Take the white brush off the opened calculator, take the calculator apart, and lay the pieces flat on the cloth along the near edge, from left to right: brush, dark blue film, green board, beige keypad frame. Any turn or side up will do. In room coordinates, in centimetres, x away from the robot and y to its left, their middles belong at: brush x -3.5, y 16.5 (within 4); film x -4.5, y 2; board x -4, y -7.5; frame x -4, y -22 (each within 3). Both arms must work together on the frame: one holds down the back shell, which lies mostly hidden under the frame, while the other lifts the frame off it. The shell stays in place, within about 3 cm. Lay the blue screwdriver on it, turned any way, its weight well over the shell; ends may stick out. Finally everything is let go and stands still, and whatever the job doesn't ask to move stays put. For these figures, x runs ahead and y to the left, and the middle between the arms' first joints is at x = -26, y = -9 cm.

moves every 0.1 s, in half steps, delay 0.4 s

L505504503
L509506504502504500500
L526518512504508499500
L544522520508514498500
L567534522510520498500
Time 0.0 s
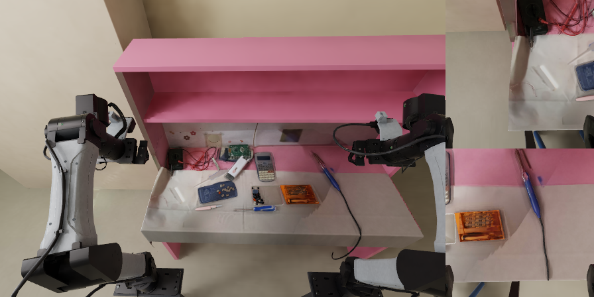C548 R604627348500589546600502496098 L426626353501589546600500497098

L580538525513522495500
L598550531515526494500
L610560537517528492500
L618570537515532492500
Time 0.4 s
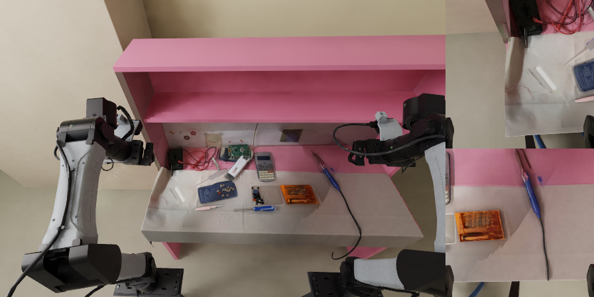C548 R604627348500589546600502496098 L431631356504589546600500492098

L618572537512532491500
L618572537512534491500
L621578540510534491500
L618582535508536492500
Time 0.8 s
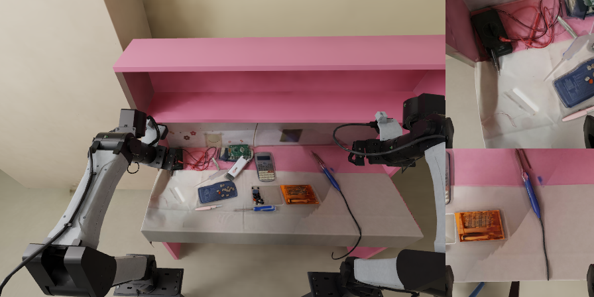C548 R604627348500589546600502496098 L447642363514584552597499474098

L615576533508538492500
L611570530507534494500
L611566530505532497500
L616568535501522498500
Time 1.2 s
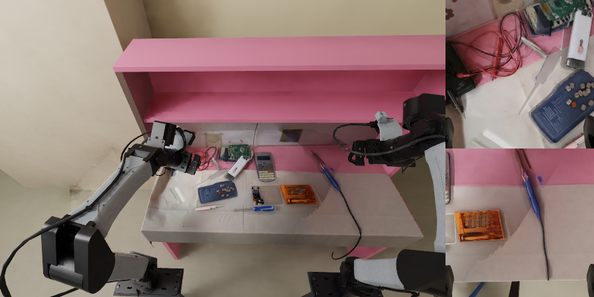C548 R604627348500589546600502496098 L464652371526578557591500459098

L619570540500514498500
L615556548501506498500
L607530558505498497500
L588508554507496494500
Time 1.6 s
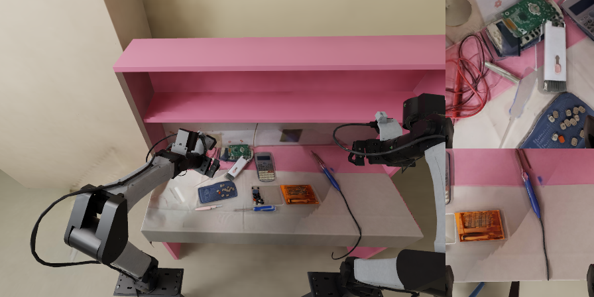C548 R604627348500589546600502496098 L484667379539574555582500443098

L572500550509494494500
L553492538507496494500
L541488531507496494500
L529480524507496494500
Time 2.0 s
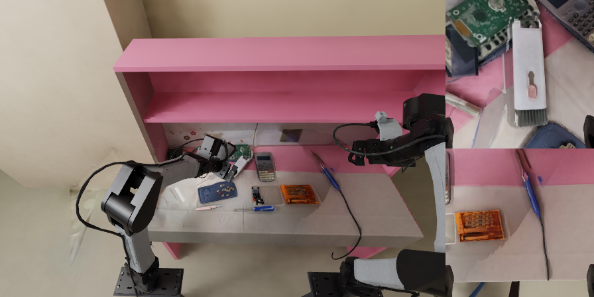C548 R604627348500589546600502496098 L501681384541576550578499437098

L523478519507498496500
L522476515507498496500
L522476515507500494500
L522478513507500494500
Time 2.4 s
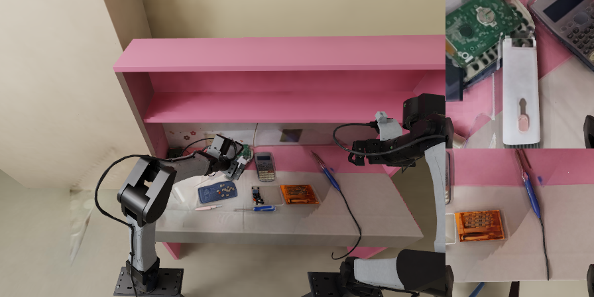C548 R604627348500589546600502496098 L507684388541576551579499438098

L520478514507500494500
L517482510505500497500
L510490506
L505496503
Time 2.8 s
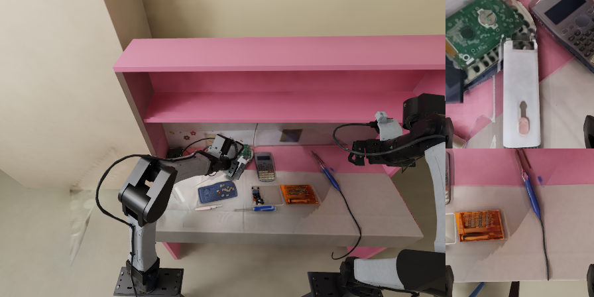C548 R604627348500589546600502496098 L508684389540576552579499439098

hold
hold
hold
hold
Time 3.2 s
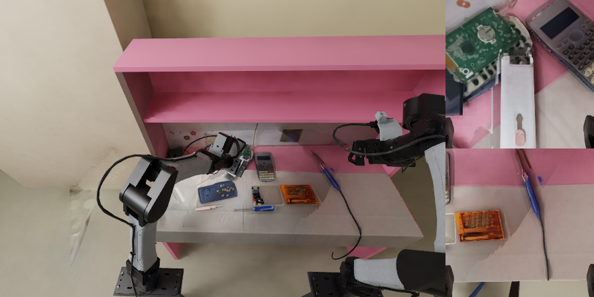C548 R604627348500589546600502496098 L510681390542574553579499439098

L504506507496500501495
L507512513495500503495
L514526521489500507490
L516536525484500512490
L513542519488502509490
L509542512493502506490
L502546501495502503490
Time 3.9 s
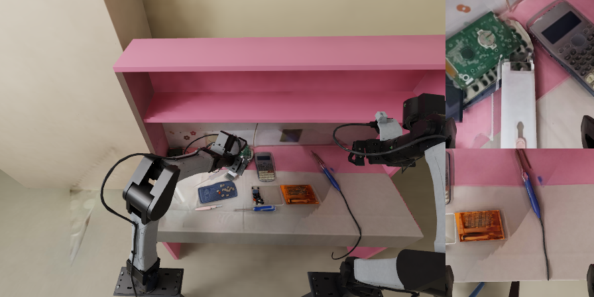C548 R604627348500589546600502496098 L511682392541575553579500439092

L500548500497502503490
L500542498499502502490
L496542493499502502490
L493536489497502503490
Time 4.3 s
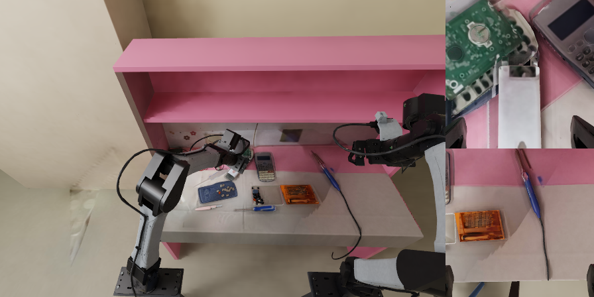C548 R604627348500589546600502496098 L513689395537580548579499439077

L487534483493502506490
L487534481491502506490
L487532481493502506490
L487530481493502506490
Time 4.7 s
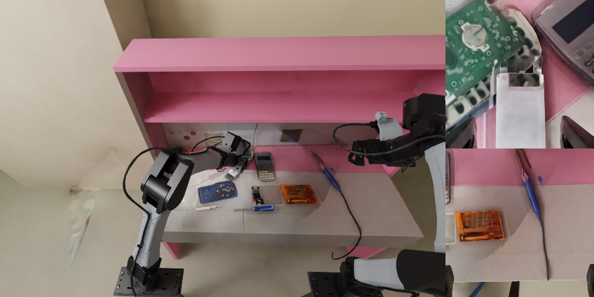C548 R604627348500589546600502496098 L515692398538578550579499439061

L487530481493502506490
L490524484495500503490
L493514489497500503490
L494512491497500503490
